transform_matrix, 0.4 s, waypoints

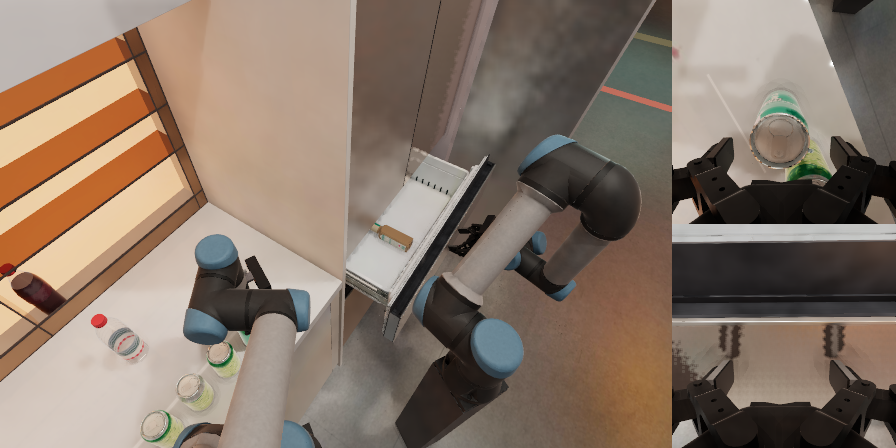R 434 -540 156, 70 43 -58, 52 -85 0, 85. L 334 246 415, 0 2 -100, -99 -11 0, 85. Camera -126 198 1313, 55 -25 -79, -41 -91 0
right matrix: 0.493 0.523 0.696 0.434 0.302 -0.853 0.427 -0.540 0.816 0.000 -0.578 0.156; gripper: 0.085
left matrix: 0.109 -0.994 -0.003 0.334 -0.994 -0.109 0.016 0.246 -0.016 0.001 -1.000 0.415; gripper: 0.085

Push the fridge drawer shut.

right matrix: 0.488 0.523 0.699 0.465 0.302 -0.852 0.427 -0.521 0.819 0.002 -0.574 0.157
left matrix: 0.108 -0.994 -0.008 0.330 -0.990 -0.109 0.089 0.245 -0.089 -0.001 -0.996 0.440
